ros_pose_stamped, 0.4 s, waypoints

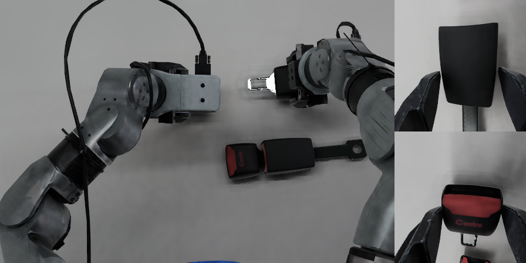R 341 -162 33, 15 17 -97, -99 4 -15, 52. L 336 5 43, 17 -43 -89, -96 11 -24, 51. Camera 88 10 964, 20 -2 -98, -10 -100 0
right_pose: {position: {x: 0.3410, y: -0.1617, z: 0.0331}, orientation: {x: -0.693, y: 0.711, z: 0.010, w: 0.115}}
right_gripper: {position: 0.0519}
left_pose: {position: {x: 0.3360, y: 0.0051, z: 0.0426}, orientation: {x: 0.627, y: -0.742, z: 0.226, w: 0.075}}
left_gripper: {position: 0.0513}

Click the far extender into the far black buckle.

right_pose: {position: {x: 0.3327, y: -0.1571, z: 0.0294}, orientation: {x: -0.696, y: 0.709, z: 0.014, w: 0.116}}
right_gripper: {position: 0.0345}
left_pose: {position: {x: 0.3295, y: -0.0042, z: 0.0366}, orientation: {x: 0.643, y: -0.729, z: 0.225, w: 0.067}}
left_gripper: {position: 0.0338}
